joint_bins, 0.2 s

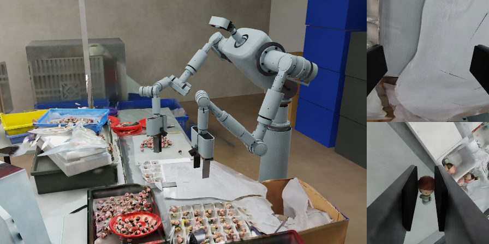R joints 2 101 -147 58 -144 84 -80, 537 14 74, 4 18 -98, 73 67 15, 16. L joints -156 -89 102 -113 -7 132 -17, 456 407 134, 1 -1 -100, 1 -100 1, 88. Camera 999 1680 857, -32 -88 -34, -94 34 0

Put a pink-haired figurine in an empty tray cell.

121 132 134 125 131 99 168 40 128 128 128 128 128 128 128 254
